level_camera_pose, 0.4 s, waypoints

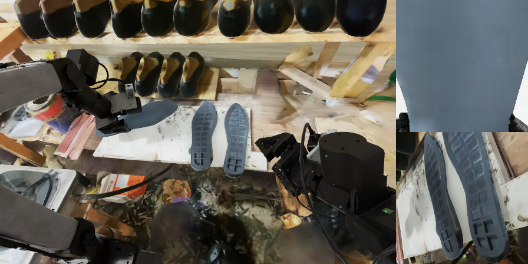R 123 441 218, -45 55 70, 48 82 -33, 93. L -279 466 370, 20 95 22, 26 17 -95, 59. Camera 556, -9 82 56, 99 11 0
R531610304455555570548582467093 L430617343520595522526517405059

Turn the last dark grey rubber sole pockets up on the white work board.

R529597305438506578508600498094 L448604329550576542567497426018
